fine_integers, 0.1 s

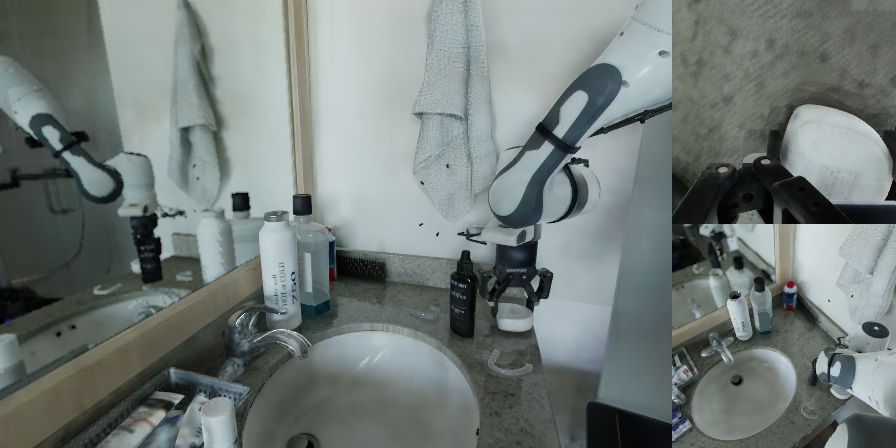R 340 -325 19, -2 1 -100, -88 -47 2, 66. Camera 264 448 402, 54 -81 -25, -84 -55 -3
33991,-32461,1882,26867,-16223,-423,6649

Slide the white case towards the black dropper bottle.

34046,-32402,1751,27149,-15898,-63,5164
